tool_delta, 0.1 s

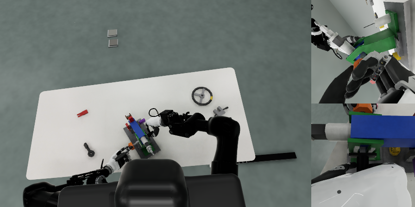R -46 1120 325, -37 77 -52, -51 30 81, 21, tips -36 124 220, -31 162 204, -40 120 159, -60 125 150, -80 130 142. L -146 1121 258, 66 -14 74, -20 92 35, 38, tips 36 116 225, 31 172 207, 41 123 159, 61 128 151, 82 135 145. Camera 1224, -1 91 41, 100 2 0

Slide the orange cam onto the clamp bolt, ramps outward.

R500500500500500500479t500499500i500500500m500500500l500500500 L501499504500500500462t500500500
